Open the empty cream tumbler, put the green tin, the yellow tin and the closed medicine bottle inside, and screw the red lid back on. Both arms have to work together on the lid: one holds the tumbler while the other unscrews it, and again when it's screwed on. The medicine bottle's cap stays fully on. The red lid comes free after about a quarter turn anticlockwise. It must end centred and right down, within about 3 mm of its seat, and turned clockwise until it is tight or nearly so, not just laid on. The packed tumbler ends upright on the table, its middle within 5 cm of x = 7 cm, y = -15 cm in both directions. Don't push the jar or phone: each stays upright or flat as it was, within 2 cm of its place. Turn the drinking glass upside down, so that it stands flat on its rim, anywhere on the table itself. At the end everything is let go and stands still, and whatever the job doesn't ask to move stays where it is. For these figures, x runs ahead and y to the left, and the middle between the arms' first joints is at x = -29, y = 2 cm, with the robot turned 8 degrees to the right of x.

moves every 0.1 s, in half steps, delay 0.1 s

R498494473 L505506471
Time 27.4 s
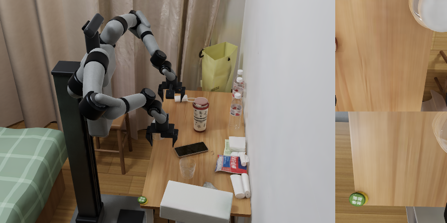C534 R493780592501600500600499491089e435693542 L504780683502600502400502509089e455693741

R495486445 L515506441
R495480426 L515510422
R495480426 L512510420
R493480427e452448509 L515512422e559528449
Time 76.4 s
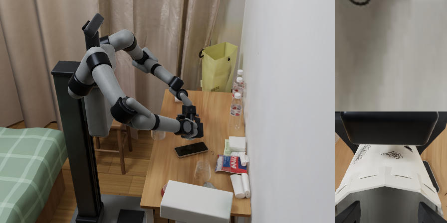C534 R525787627498567574600499504046e459706555 L524805646501587450400499495071e462739729

R516476432500518500519
R520496433500532500519
R522512430498540501511
R517518436499540503500
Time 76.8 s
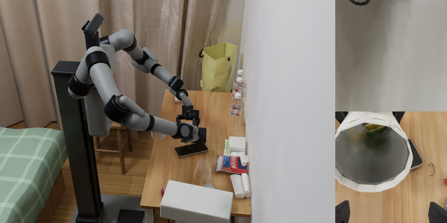C534 R529784613509567573599499489064e454702551 L524805646501587450400499495071e462739729

R516520438501538504500
R518520438501538502500
R519520435499540503500
R520520433499540503500
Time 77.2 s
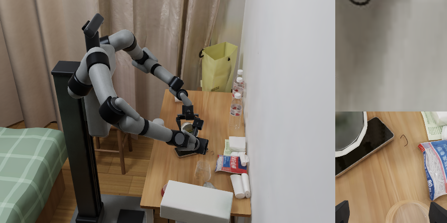C534 R533788600528568568592500462064e450702548 L524805646501587450400499495071e462739729

R520518433500540500500
R523518434500540500500
R523520428498542501500
R524518429498542501500
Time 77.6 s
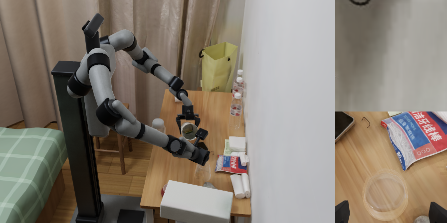C534 R538792588545569557578500438064e448703547 L524805646501587450400499495071e462739729

R522518432501540502500
R522518430501540502500
R522520430498540501500e494522494
R520520433498540501500e496526495
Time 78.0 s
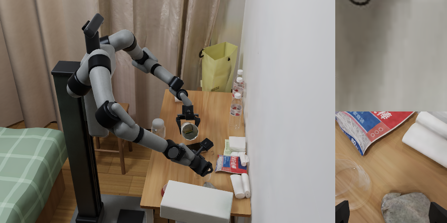C534 R542795576557569544560501420064e447705546 L524805646501587450400499495071e462739729

R517522434501540502500
R516524432501540502500
R522520430500540500500
R524518444500538500500
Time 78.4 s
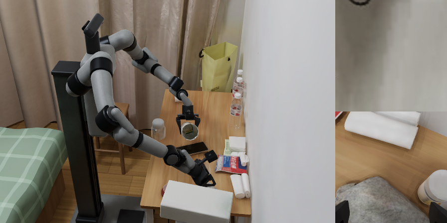C534 R546800559568570522531499405064e447710546 L524805646501587450400499495071e462739729

R513512469501524502500
R510512474501520502500
R515512468500524500500
R514512466500524500500
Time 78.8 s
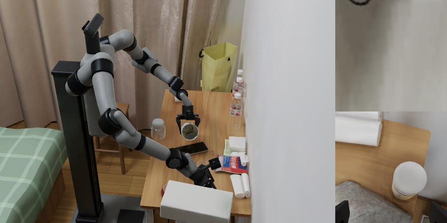C534 R550803551570571508513499401064e449714548 L524805646501587450400499495071e462739729

R509510482502514499500
R510512493
R513514496
R511514501
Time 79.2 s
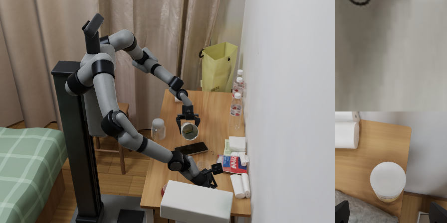C534 R551805546570571501503498400064e451717549 L524805646501587450400499495071e462739729

R510510505
R509508503
R510506499
R509506501
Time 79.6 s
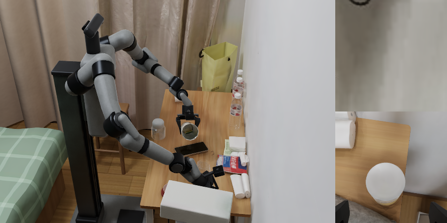C534 R552808546570571501503498400064e452719550 L524805646501587450400499495071e462739729

R509506501
R509504501
R507500502
R505498503
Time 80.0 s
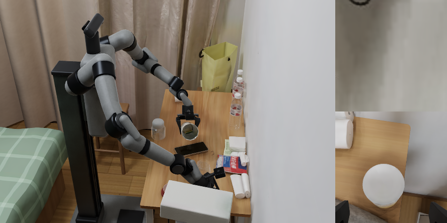C534 R554809546570571501503498400064e453720552 L524805646501587450400499495071e462739729

R503498503
R504496501
R504496501
R503496501
hold
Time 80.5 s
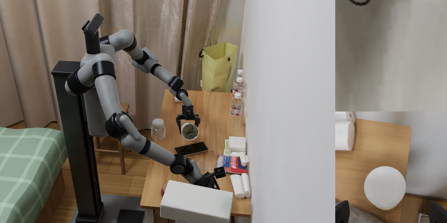C534 R554809546571571502503499400064e454721552 L524805646501587450400499495071e462739729

hold
R506506504
R511514509
R518528509
R520538510
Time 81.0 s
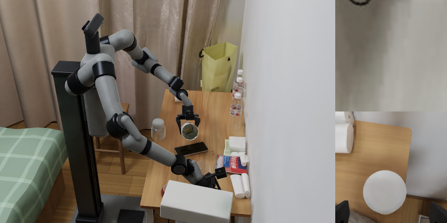C534 R556811546571570501503499400064e455722554 L524805646501587450400499495071e462739729

R521542508
R524542509
R516526510503500501460
R504510511503500501460
